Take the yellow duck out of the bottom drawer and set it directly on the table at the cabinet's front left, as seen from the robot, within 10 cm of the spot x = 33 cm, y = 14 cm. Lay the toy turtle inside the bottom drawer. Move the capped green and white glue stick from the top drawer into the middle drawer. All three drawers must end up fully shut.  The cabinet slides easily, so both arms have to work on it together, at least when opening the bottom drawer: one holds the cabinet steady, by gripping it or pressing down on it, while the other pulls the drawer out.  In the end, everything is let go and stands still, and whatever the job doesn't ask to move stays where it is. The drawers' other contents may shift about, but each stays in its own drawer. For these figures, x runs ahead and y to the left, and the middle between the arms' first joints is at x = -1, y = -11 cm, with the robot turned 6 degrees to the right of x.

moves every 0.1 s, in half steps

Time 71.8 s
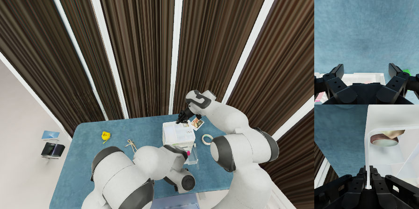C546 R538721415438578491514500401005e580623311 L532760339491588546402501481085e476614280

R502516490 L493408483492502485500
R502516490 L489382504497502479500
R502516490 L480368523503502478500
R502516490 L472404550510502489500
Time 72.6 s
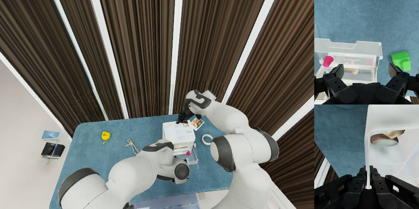C546 R538721415438578491514500401005e580623311 L528741349498587550402508482085e465611264

R502516490 L488516593514498514500
R502516490 L493520596512498512500
R502516490 L496520590512498512500
R502516490 L497518587512498512500
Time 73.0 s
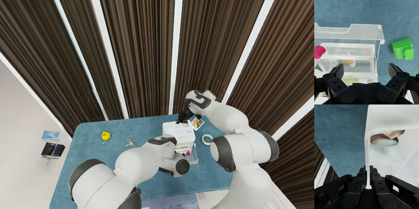C546 R538721415438578491514500401005e580623311 L526742360493583555402503483085e469612272

R502516490 L496516576511496510500
R502516490 L498514566507498507500
R502516490 L497512558505498505500
R502516490 L496510552
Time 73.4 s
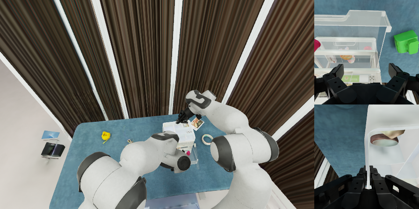C546 R538721415438578491514500401005e580623311 L526743366490582557402501482085e472613278

R502516490 L494508550
R502516490 L493506545
R502516490 L491506543
R502516490 L492506541
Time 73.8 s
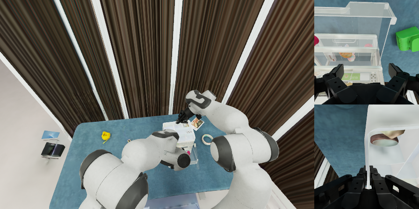C546 R538721415438578491514500401005e580623311 L526744369490582557402501482085e472613280

R502516490 L489506543
R502516490 L490506537
R502516490 L491506533
R502516490 L491506529
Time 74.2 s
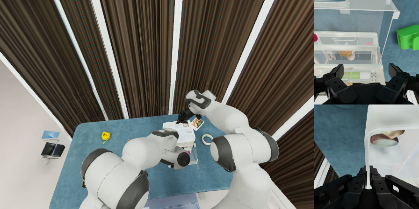C546 R538721415438578491514500401005e580623311 L526744371490581557402501482085e473614282

R502516490 L492506527
R502516490 L492506523
R502516490 L494504515
R502516490 L499502506
